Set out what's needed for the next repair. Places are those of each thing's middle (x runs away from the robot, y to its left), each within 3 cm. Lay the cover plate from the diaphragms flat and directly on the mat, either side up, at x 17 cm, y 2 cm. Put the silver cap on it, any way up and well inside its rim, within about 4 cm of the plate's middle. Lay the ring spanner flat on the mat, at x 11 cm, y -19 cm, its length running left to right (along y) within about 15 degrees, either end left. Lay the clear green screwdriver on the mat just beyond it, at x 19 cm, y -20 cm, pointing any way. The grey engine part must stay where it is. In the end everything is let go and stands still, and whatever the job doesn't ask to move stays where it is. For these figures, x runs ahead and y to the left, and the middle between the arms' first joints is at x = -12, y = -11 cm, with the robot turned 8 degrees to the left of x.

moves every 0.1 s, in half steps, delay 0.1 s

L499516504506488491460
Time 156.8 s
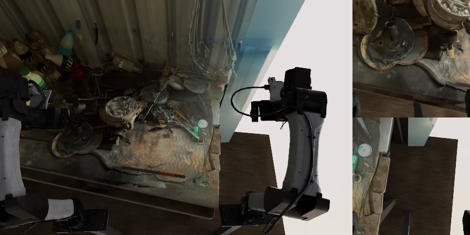C555 R579656360500587549600500499098 L389656355499590544600500504098

L501532508513476482460
L502542511519468473471
L501534516525462470491
L500524524532458467495
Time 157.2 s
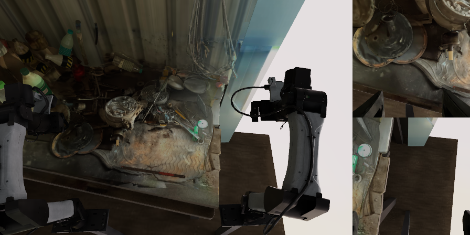C555 R579656360500587549600500499098 L389664354501590544599492514053

L501524529534458467500
L501526529534458465500
L501524531534458465500
L499522532534458465500
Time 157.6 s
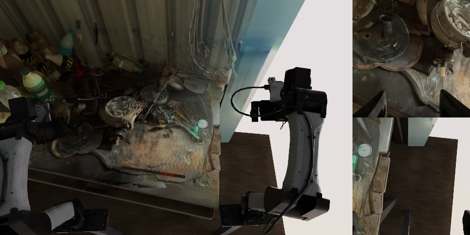C555 R579656360500587549600500499098 L390672355503584554592476532051

L498522534534458467500
L496522534534458467500
L495520532534456467500
L497518532536458468500
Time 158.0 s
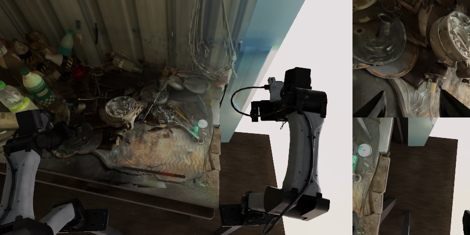C555 R579656360500587549600500499098 L390681357502577563578459547051

L497516532536458468500
L495516532536456468500
L494516534534456467500
L493516531536456470500
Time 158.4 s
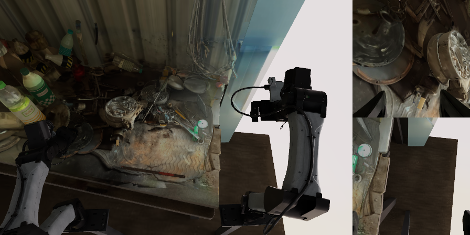C555 R579656360500587549600500499098 L390689359500569572559442556051

L491516531536456470500
L491514531536456470500
L489510531536454470500
L487510530538454470500
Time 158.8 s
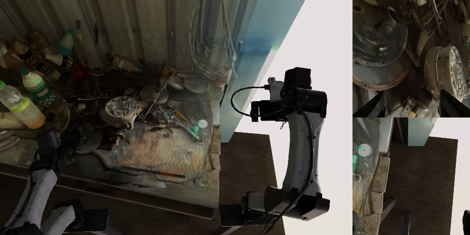C555 R579656360500587549600500499098 L391697361495562578537429560051

L487512528536452470500
L485516528536452470500
L485516528536452470500
L483514528538452470500
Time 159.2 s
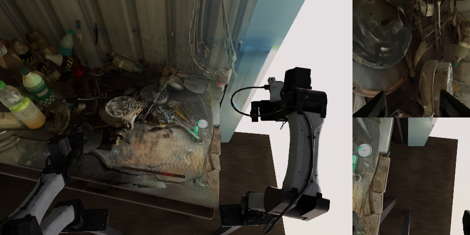C555 R579656360500587549600500499098 L391705363487556582514419557051

L481512525538450470500
L481508525540452470500
L481508525539454472500
L482510521536462478500
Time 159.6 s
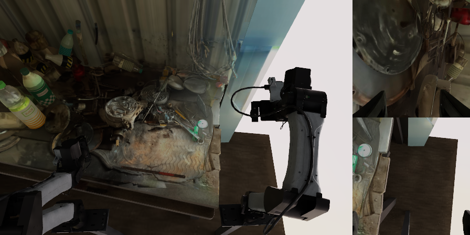C555 R579656360500587549600500499098 L391714365476551583492414551051

L484506520531470483500
L487498518528478489500
L491490517525486494500
L494492513521490497500
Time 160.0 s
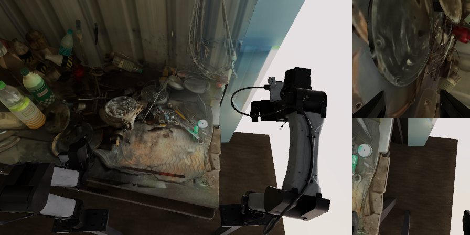C555 R579656360500587549600500499098 L390720367469547583479412542051

L495496507516494499500
L497498506513496498500
L497500506510498500500
L497502506508498499500
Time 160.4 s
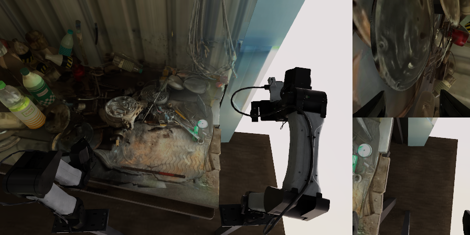C555 R579656360500587549600500499098 L389722368468544584477410538051

L497506504506498501500
L498502502506498501500
L496496499506498501500
L496492499506498501500
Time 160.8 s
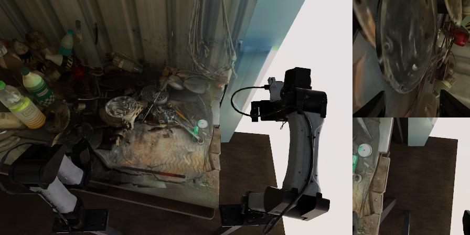C555 R579656360500587549600500499098 L389723369468543584477410537051

L496494497
L496498497
L497500495
L497502495
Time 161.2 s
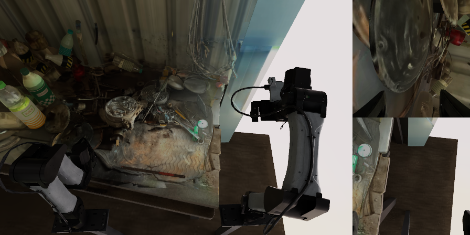C555 R579656360500587549600500499098 L389723369468541585476409535051

hold
hold
hold
hold
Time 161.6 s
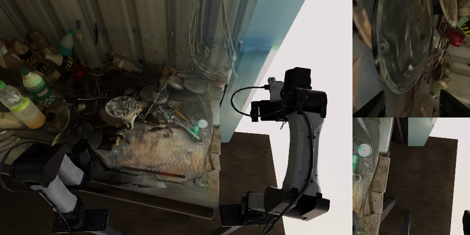C555 R579656360500587549600500499098 L389723369467541585477409534051

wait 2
L498502502
L497502504
L497506504
L501508506
L501512506
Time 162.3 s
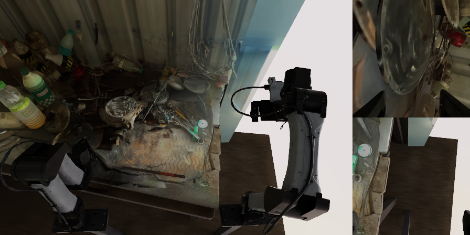C555 R579656360500587549600500499098 L389724369467542585477409535051

L501510508
L501504508
L501504504
L502506502
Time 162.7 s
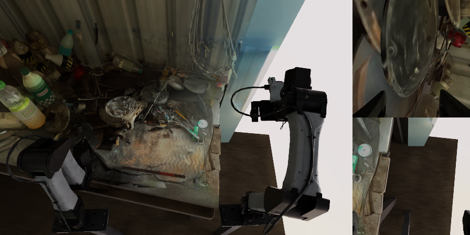C555 R579656360500587549600500499098 L389725369466540585477409534050

L502506502
L502506502
L502506502
L502506502
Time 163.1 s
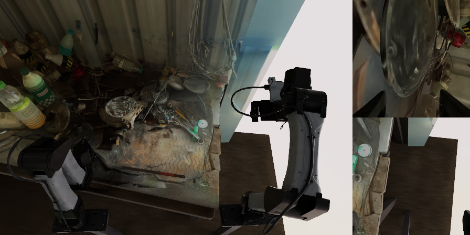C555 R579656360500587549600500499098 L389725369466540585477409533050

L502506502
L502506502
L500504502
L500504502
L500504500
L500506498
L500506498
L500504498
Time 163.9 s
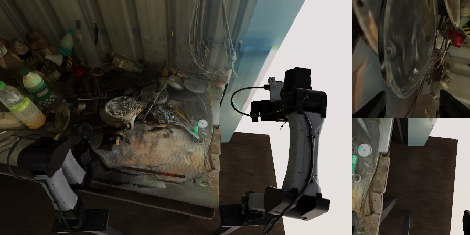C555 R579656360500587549600500499098 L389725370467540586477409533050

L500506498
L500508498
L494508497
L489508496
L487508494
L485510491
L481510491
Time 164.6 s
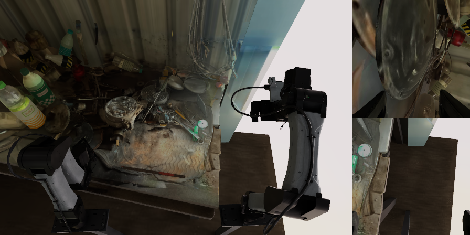C555 R579656360500587549600500499098 L388725370468539587476408533050

L480510488
L482512487496496501500
L484512487495494503500
L486510485495494503500
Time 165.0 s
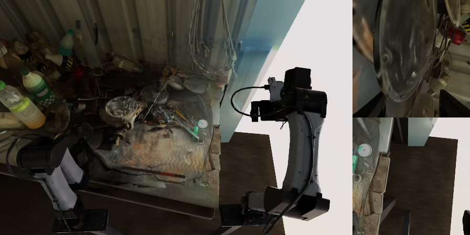C555 R579656360500587549600500499098 L387725371471539587476408533050

L486510485493492503500
L486510485493492503500
L486510485493492503500
L486510485493492503500
L486510485493494503500
L486510485493494503500
L488510488493494503500
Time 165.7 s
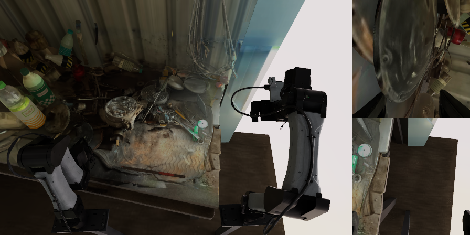C555 R579656360500587549600500499098 L387725371471538587477408532050

L490506490496494501500
L493506493
L495506493
L497504495
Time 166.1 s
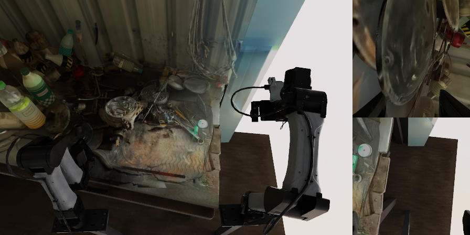C555 R579656360500587549600500499098 L386725370469539587477408533050

L499504496
L498504498
L500504498
L500504498
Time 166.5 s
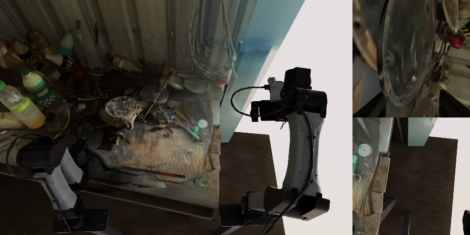C555 R579656360500587549600500499098 L386725370468539586477408533050

hold
L502504498
hold
L502502500
L504502501
L504502501
L498504500
L494504499
L490504498
L488506500
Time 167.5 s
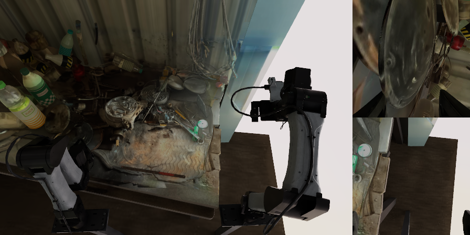C555 R579656360500587549600500499098 L385725369467539586476409532050

L490504500
L496504501
L498504502
L498504502
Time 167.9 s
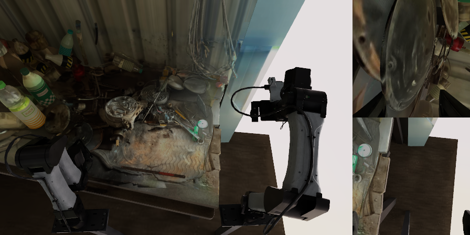C555 R579656360500587549600500499098 L384725369468539586475409532050

L497504504
L500504502
L500504502
L500504500
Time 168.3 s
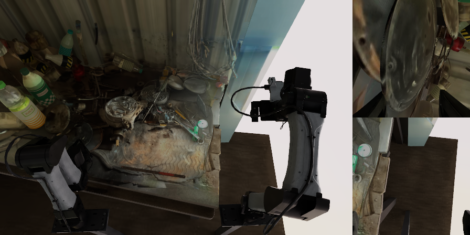C555 R579656360500587549600500499098 L383725369468539586475409532050

L500504502
L500504502
L500504502
L500504500
L500506500
L500504500498502502460
L500504500498502502460
L501492506504502503470
L506472521514504502490
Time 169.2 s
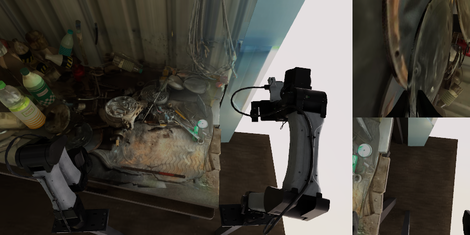C555 R579656360500587549600500499098 L382730366466546582475412540007

L508468524516504501500
L508470524516504501500
L506470523516504501500
L504470523516504501496
L505470521514504500496
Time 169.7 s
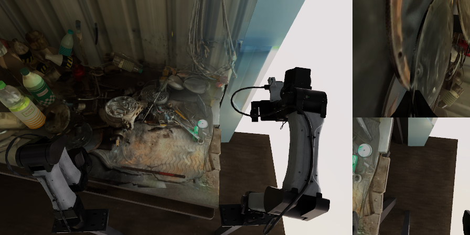C555 R579656360500587549600500499098 L382731366466546582475412540005

L505470519514504500496
L506474515512504500496
L504476511510502500496
L503482509508502499496
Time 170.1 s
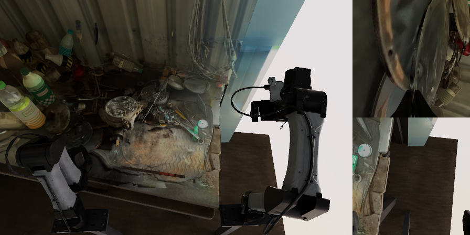C555 R579656360500587549600500499098 L382729367466544583476411538005

L503486507506502499497
L503490505
L502494502
L500496502
